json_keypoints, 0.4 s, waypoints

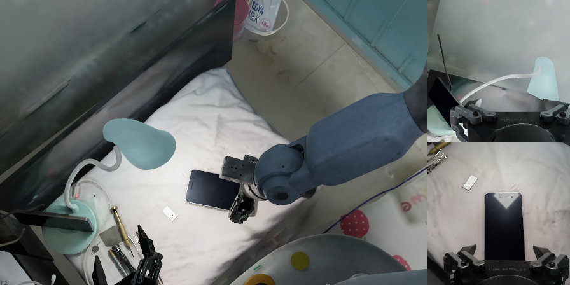R 326 -105 37, 19 15 -97, 60 -80 0, 96. L 365 139 273, 87 -32 -37, -12 -88 47, 104. Camera 183 70 1352, 19 -15 -97, -63 -78 0
{"right": {"points": [302.7, -122.8, 153.6, 290.7, -58.7, 37.3, 360.9, -151.2, 37.0]}, "left": {"points": [260.6, 177.6, 317.9, 357.6, 85.0, 302.2, 372.8, 193.3, 244.6]}}

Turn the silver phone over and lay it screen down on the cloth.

{"right": {"points": [314.1, -116.4, 131.2, 300.1, -52.6, 15.0, 374.0, -141.9, 14.9]}, "left": {"points": [260.5, 178.0, 318.1, 357.3, 85.3, 302.3, 372.6, 193.5, 244.6]}}
